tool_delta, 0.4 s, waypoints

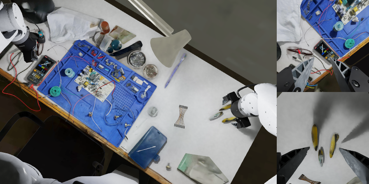R 379 937 147, -8 100 -3, 35 0 -94, 82. L -421 847 376, -5 100 -1, 22 0 -98, 44. Camera 965, 0 97 25, 100 0 0

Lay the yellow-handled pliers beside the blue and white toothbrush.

R501500513500500500501 L500500500500500500501
